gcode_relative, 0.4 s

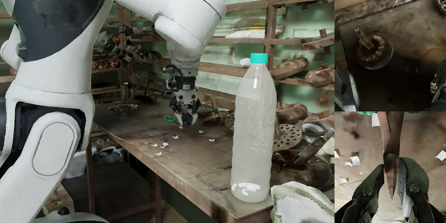R 288 -201 58, 0 1 -100, 97 -24 0, 17. L 356 347 208, 78 -22 -58, -27 -96 0, 120. Camera -205 -962 313, 48 85 -23, 87 -49 0

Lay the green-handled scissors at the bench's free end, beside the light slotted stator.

T1 G91 G1 X-3.5 Y7.3 Z-2.5 A-0.1 B0.0 C0.7 S0.0
